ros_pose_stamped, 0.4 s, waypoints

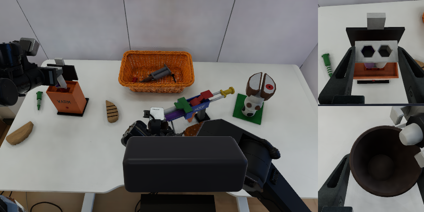R 341 31 49, 81 -1 -59, -1 -100 0, 75. L 454 369 208, 84 -8 -54, -9 -100 0, 54. Camera -39 20 694, 59 1 -80, 1 -100 0
right_pose: {position: {x: 0.3413, y: 0.0309, z: 0.0486}, orientation: {x: 0.892, y: -0.005, z: 0.453, w: 0.001}}
right_gripper: {position: 0.0747}
left_pose: {position: {x: 0.4540, y: 0.3685, z: 0.2080}, orientation: {x: 0.876, y: -0.042, z: 0.480, w: 0.021}}
left_gripper: {position: 0.0538}

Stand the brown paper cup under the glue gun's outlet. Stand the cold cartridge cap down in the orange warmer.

right_pose: {position: {x: 0.3133, y: 0.0302, z: 0.0541}, orientation: {x: 0.892, y: -0.002, z: 0.452, w: 0.002}}
right_gripper: {position: 0.0754}
left_pose: {position: {x: 0.4512, y: 0.3684, z: 0.1936}, orientation: {x: 0.876, y: -0.043, z: 0.480, w: 0.020}}
left_gripper: {position: 0.0416}
